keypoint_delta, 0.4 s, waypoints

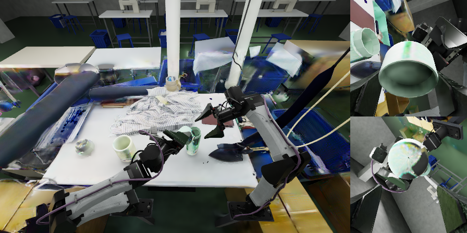R 115 505 379, -86 51 -5, 47 75 -47, 87. L 36 539 354, 53 -2 85, 28 -94 -20, 78. Camera 853, -1 75 66, 100 1 0

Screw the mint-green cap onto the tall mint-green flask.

R500500500500500499500500500 L500499500487535507512457492
